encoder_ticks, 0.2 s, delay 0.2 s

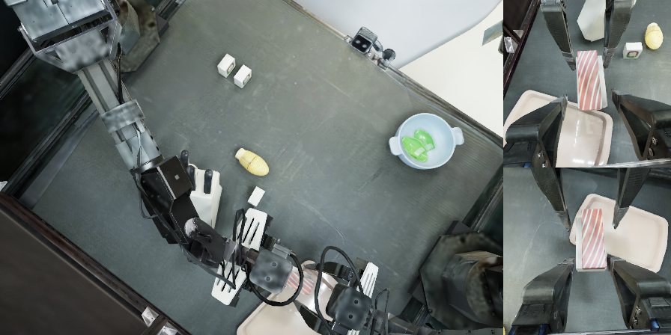R joints -28 30 -9 47 36 -71, 203 113 124, -10 73 -68, 98 19 6, 36. L joints 47 -16 56 -82 24 107, 195 169 127, 19 -76 -62, -98 -20 -6, 56. Camera 159 27 763, -12 -8 -99, -58 81 0
1725,2388,1945,2585,2462,1240,36,2583,1871,2681,1120,2318,3264,56

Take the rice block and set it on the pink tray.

1725,2388,1945,2585,2462,1240,25,2564,1895,2667,1070,2306,3309,57
